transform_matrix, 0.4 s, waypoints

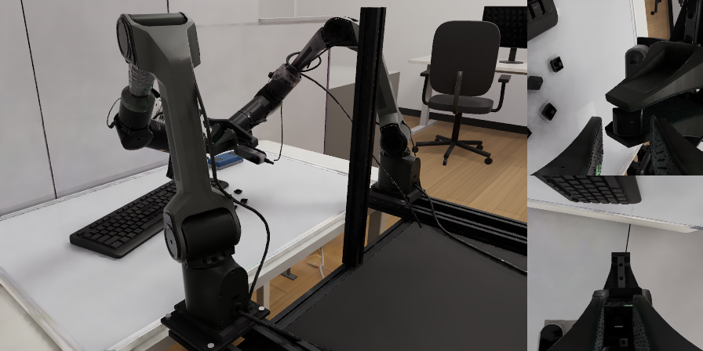R 319 1 160, 1 93 -38, -99 -5 -16, 15. L 314 24 167, 11 -90 -43, -13 -44 89, 26. Camera -427 667 480, 61 -70 -36, -75 -66 0
right matrix: 0.165 -0.986 0.014 0.319 -0.374 -0.049 0.926 0.001 -0.913 -0.158 -0.377 0.160; gripper: 0.015
left matrix: 0.985 -0.132 0.114 0.314 0.045 -0.440 -0.897 0.024 0.169 0.888 -0.427 0.167; gripper: 0.026

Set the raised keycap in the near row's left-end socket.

right gripper: 0.010
left matrix: 0.984 -0.134 0.118 0.317 0.047 -0.441 -0.896 0.023 0.172 0.887 -0.428 0.168; gripper: 0.027
